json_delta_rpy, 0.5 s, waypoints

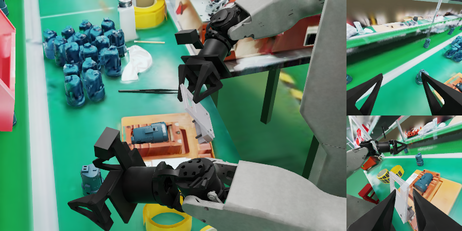R 362 -57 122, 13 95 -28, 88 -25 -41, 38. L 447 238 143, 93 -1 -37, -1 -100 0, 89. Camera 149 657 755, 24 -69 -68, -94 -33 0

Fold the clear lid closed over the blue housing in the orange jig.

{"right": {"position": {"x": 32.7, "y": 15.6, "z": -20.0}, "rotation": {"roll": 3.2, "pitch": 12.9, "yaw": -0.2}, "grip": 0.41}, "left": {"position": {"x": 0.7, "y": -1.9, "z": -2.0}}}
